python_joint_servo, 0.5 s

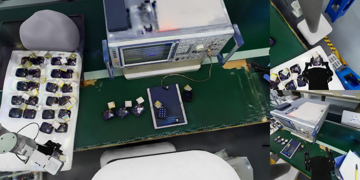R joints -21 41 54 -119 10 57 73, 362 -424 273, 74 32 -59, 42 -91 3, 70. L joints -99 94 129 -117 1 -15 -68, 190 324 34, -20 -28 -94, -82 57 1, 39. Camera 117 28 861, 33 -5 -94, -15 -99 0
right.servo_j([-0.365, 0.718, 0.934, -2.083, 0.170, 0.987, 1.266])
right.gripper.move(0.070)
left.servo_j([-1.724, 1.643, 2.257, -2.047, 0.012, -0.260, -1.182])
left.gripper.move(0.039)

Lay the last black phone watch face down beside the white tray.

left.servo_j([-1.774, 1.445, 2.185, -2.079, -0.274, 0.190, -1.098])
left.gripper.move(0.028)
